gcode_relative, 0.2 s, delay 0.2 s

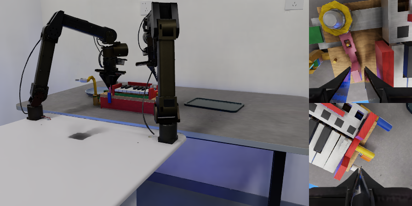R 288 -137 160, 11 -6 -99, 48 -87 11, 0. L 286 107 102, 0 0 -100, -13 -99 0, 19. Camera -817 -631 371, 88 40 -26, 41 -91 -1

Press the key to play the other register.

T1 G91 G1 X-7.4 Y6.6 Z1.0 A-0.1 B-6.1 C-5.7 S0.0
T2 G91 G1 X0.0 Y0.0 Z0.0 A0.0 B0.0 C0.0 S18.2
